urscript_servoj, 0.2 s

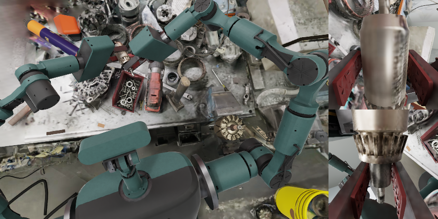R joints 83 77 111 73 33 70 -15, 646 -88 312, -11 81 -58, 7 -57 -82, 19. L joints -77 85 11 -79 -128 36 -85, 704 -69 307, 27 -77 -58, 12 -57 82, 39. Base. Head 0 51. Camera 362 -73 932, 18 -11 -98, -32 -94 5
servoj([1.4426, 1.3384, 1.9291, 1.2681, 0.5771, 1.2181, -0.2698]) # right
rq_move(199) # right
servoj([-1.3481, 1.4779, 0.1996, -1.3862, -2.2413, 0.6235, -1.4851]) # left
rq_move(141) # left
set_base([0.000, 0.000, 0.0000])
set_head([0.0001, 0.8820])

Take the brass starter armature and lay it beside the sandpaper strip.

servoj([1.4425, 1.3384, 1.9288, 1.2681, 0.5768, 1.2183, -0.2686]) # right
rq_move(255) # right
servoj([-1.3465, 1.4766, 0.1998, -1.3882, -2.2411, 0.6199, -1.4865]) # left
rq_move(255) # left
set_base([0.000, 0.000, -0.0001])
set_head([0.0000, 0.8809])
